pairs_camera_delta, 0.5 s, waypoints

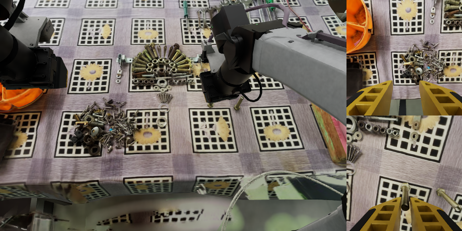R 106 -53 562, -9 23 97, 97 -22 14, 10. L -249 -67 438, -3 19 98, 100 -2 3, 34. Camera 546, 3 -47 -88

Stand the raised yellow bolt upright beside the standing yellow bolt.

R: position x=+0 y=+0 z=+2 rotation rx=+0.2 ry=+0.0 rz=+0.0 grip=-10 | L: position x=+0 y=-7 z=-6 rotation rx=+1.6 ry=-0.2 rz=+0.4 grip=+1
